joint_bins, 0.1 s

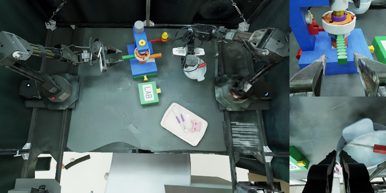R joints -37 3 25 19 75 -131, 120 -196 91, -39 -1 -92, -3 -100 3, 4. L joints 41 -6 68 37 -52 -16, 153 138 129, 19 -95 -25, -98 -20 -1, 41. Camera -300 20 983, 27 -1 -96, 1 -100 1

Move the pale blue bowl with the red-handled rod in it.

135 128 125 131 126 142 0 128 128 128 128 128 128 158
